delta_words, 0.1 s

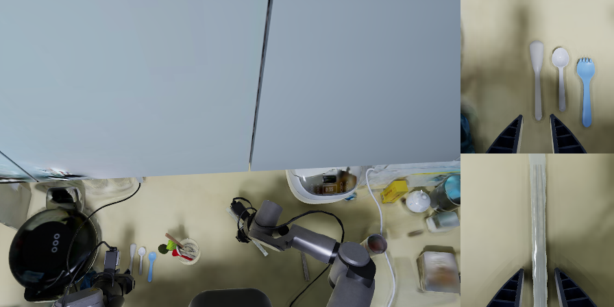R 66 1301 339, -16 97 20, 77 0 64, 28. L -356 1216 177, -1 87 50, 100 0 1, 25. Camera 1315, 0 89 46, 100 0 0

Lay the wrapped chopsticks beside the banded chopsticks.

R right 0 tipaway 0 L right 0 open 1
